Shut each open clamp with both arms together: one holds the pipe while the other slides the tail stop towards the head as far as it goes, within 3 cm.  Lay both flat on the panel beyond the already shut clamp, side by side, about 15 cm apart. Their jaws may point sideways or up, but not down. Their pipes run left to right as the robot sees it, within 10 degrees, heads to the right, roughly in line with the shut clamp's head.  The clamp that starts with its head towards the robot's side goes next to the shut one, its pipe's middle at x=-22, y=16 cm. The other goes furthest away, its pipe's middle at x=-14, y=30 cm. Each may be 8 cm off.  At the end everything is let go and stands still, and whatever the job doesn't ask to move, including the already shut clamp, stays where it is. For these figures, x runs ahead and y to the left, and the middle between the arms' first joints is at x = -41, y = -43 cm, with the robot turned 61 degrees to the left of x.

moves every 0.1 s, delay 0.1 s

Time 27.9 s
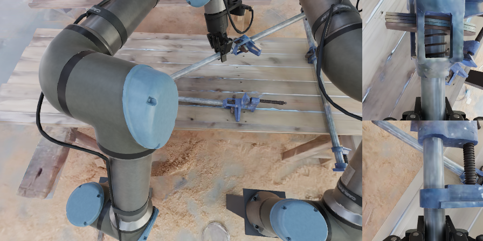C568 R635642431524596512547499412026 L536643376524590465542458420026

R489495500501502500490 L486500508501502500490
R488495500501503500490 L485500508500503500490
R489494500 L486499508
R489494501501502499490 L486500508500502499490
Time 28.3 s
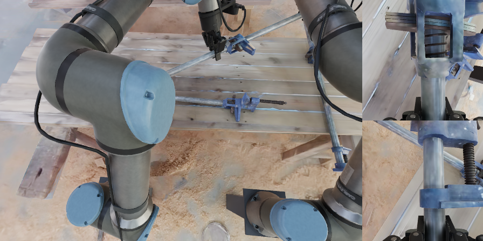C568 R632643430525596511544499410026 L531644378523590464540458419026

R489494501501502499490 L486500508501502499490
R489494501 L486500509501502499490
R489495500501502499490 L487500508500503499490
R489495500501502499490 L487500508
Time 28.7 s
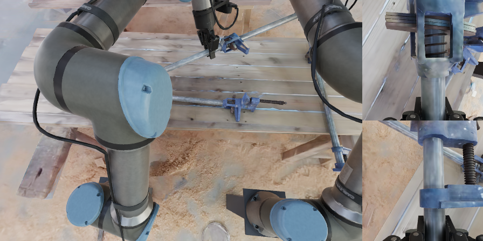C568 R628643430526596511542499409026 L526644381522590463537457418026

R488496500501503500490 L486501509500503499490
R488496501 L486501508
R488496501501502500490 L486501509501502499490
R488495501501502499490 L486500508500502499490
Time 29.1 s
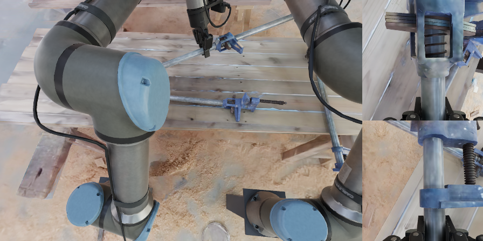C568 R624644430526596510539499408026 L521645384522590462535457417026

R489495500 L487500508500502500490
R489497500501502500490 L487501508500503500490
R489497500501502500490 L487502508
R488497501501503500490 L486502509501503499490
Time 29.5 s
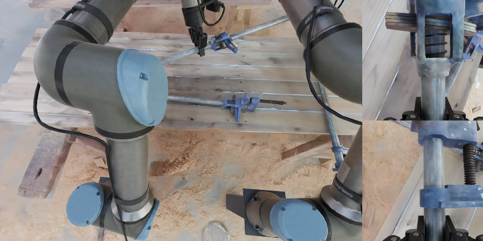C568 R621645430527596509536498407026 L516646387521590462532457416026

R488498500 L486501508
R488498501501502500490 L486502509501502500490
R488498501501502500490 L486501509500502500490
R489497501 L487502509
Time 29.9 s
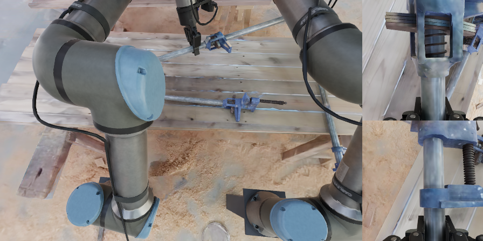C568 R617646430527596508534498406026 L511647390519590462530457415026

R489498500501502500490 L487502508500502499490
R488500500501502500490 L487503508501502500490
R488499500501503500490 L486503509501503500490
R488499501 L486502509
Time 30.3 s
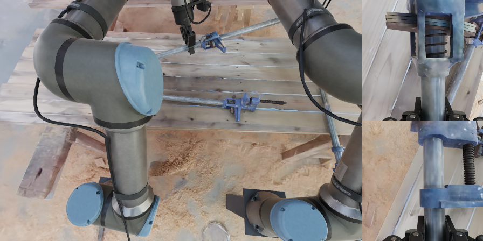C568 R613647430528596507531498405026 L506649392518590461527457414026

R488499501501502500490 L486502509500503500490
R488500501501502500490 L486502509
R489500500501503500490 L487502509500503500490
R489501500 L487503508
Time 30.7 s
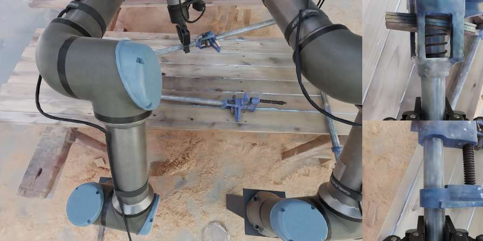C568 R609649430528596507528499404026 L501650395517590460525457413026

R489501500501502500490 L487503508501503500490
R488501501501502500490 L487503509
R488501501501503500490 L487503510501503500490
R488502501 L487503509
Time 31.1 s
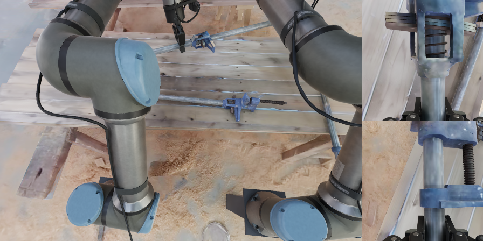C568 R605650429528596506525499403026 L496652398516590460522457412026

R488503500501502501490 L486503508500502500490
R488503500501502501490 L487503508500502500490
R488502500 L487503509500503500490
R488501500501502500490 L487504509
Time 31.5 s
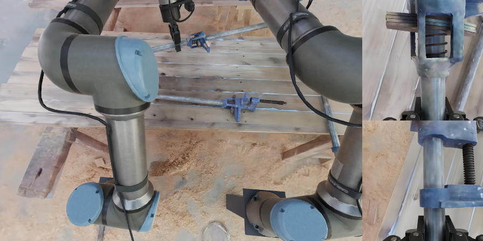C568 R601652429527596505522499403026 L491654401514590459520457412026

R488502500501502500490 L487504509501503500490
R488503500501503500490 L487504509
R488503501 L487504509501503500490
R488503500501503500490 L487504509
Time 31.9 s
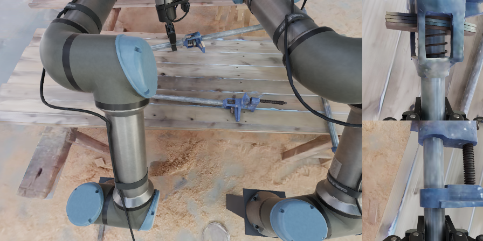C568 R597655429527596505519499402026 L487656404513591459517458411026

R488503500 L487503509500503499490
R488503500501503500490 L488503509
R488503500 L488504509500503500490
R488503500501503500490 L488505509
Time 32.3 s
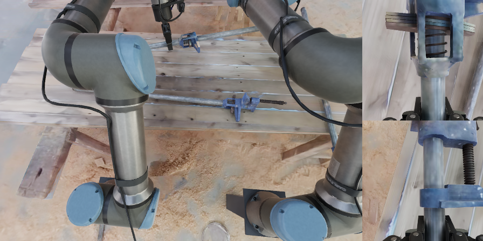C568 R594657428527596504516500401026 L482658407512590459514457411026

R488503500 L487505509501503500490
R487503500501503500490 L487504509
R488504499 L487504510501503500490
R488504499500503500490 L488504509500503500490
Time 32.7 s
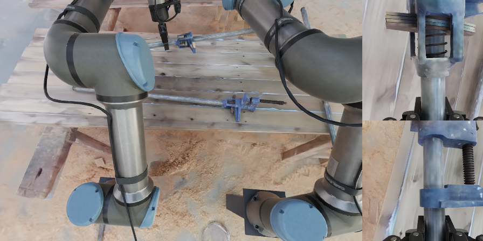C568 R590659428528596503513500401026 L477660411510591459512458410026

R488503500 L488505509500503500490
R488503500500503500490 L488505509500503499490
R488502500501503500490 L488505509
R488503499501503500490 L487505509500503500490
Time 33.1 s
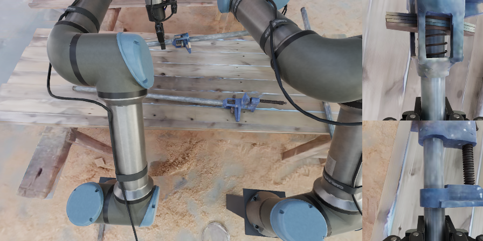C568 R586661427528596502509499400026 L473663414509590458508457410026

R488503499501503500490 L487504509
R487503500 L487505510500503500490
R488503500501502500490 L488505509500503499490
R488503499500502500490 L488505509500503499490
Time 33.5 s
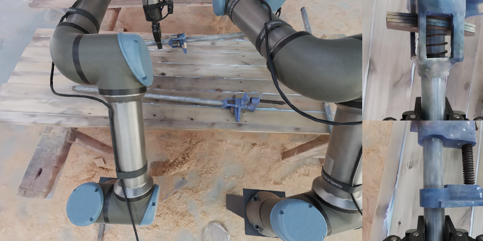C568 R582663426528596501506499400026 L469665417508590458505457410026

R488503499500503500490 L488505509500503499490
R488503499500503499490 L488505509
R488502499501503499490 L488506510501503500490
R488502499 L488505509501503500490
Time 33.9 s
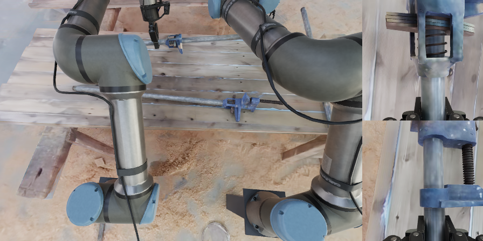C568 R578665426529596500503499400026 L465668420507590457502457410026

R487503499501503500490 L488506510501503499490
R488502500 L488505509500503499490
R488503499500503500490 L489506509
R488502499500503499490 L489506509500503499490
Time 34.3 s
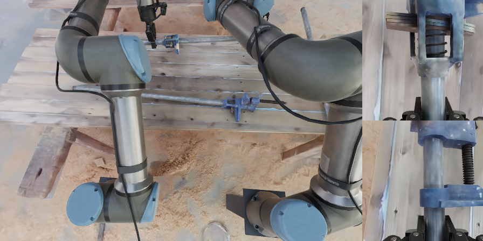C568 R574667425529596499500499400026 L461670423506590457498457410026

R487502499500503499490 L488506510
R487501499501503499490 L488506510500503499490
R488501499 L489506509500503499490
R488501499501503499490 L489507509500503499490
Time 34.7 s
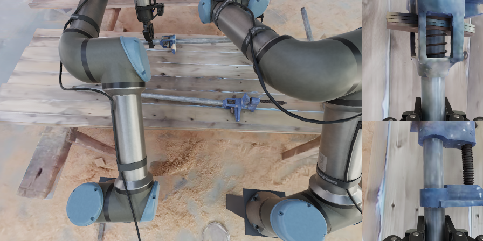C568 R570669424530595498495499400026 L456673427505590457495457410026

R488501500 L489506509501503499490
R489506500501503499490 L490507508
R490509500 L491508507501502500490
R492511500501502501490 L493508506500502501490
